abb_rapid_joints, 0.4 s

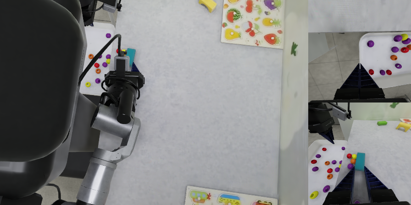R joints -25 -16 75 -96 -37 34 -116, 109 204 17, -7 82 -57, 100 8 0, 30. L joints 61 34 5 -121 47 49 104, -48 354 -25, 9 -13 -99, 1 -99 13, 2. Camera 230 -78 923, -2 17 -98, 99 12 0
T_ROB_R: MoveAbsJ [-24.9,-16.4,74.7,-95.8,-37.2,34.1,-115.9], vmax, fine, tool0;
T_ROB_R: g_MoveTo 29.8;
T_ROB_L: MoveAbsJ [61.1,34.4,4.9,-120.7,47.2,49.3,104.0], vmax, fine, tool0;
T_ROB_L: g_MoveTo 2.2;

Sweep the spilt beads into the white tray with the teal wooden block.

T_ROB_R: MoveAbsJ [-29.8,-14.8,79.9,-93.8,-44.2,34.2,-120.9], vmax, fine, tool0;
T_ROB_R: g_MoveTo 0.0;
T_ROB_L: g_MoveTo 0.0;
